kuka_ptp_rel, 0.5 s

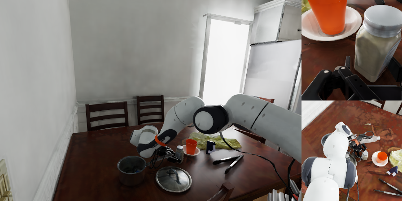R joints -10 73 9 -58 -50 82 -33, 565 -246 22, -62 -63 -47, -71 70 0, 64. Camera 182 574 601, 59 -78 -22, -79 -61 3

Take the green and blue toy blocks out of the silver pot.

PTP_REL {A1 0.08, A2 -0.12, A3 -0.15, A4 -0.17, A5 0.13, A6 0.07, A7 0.00}
GRIP(63.8)
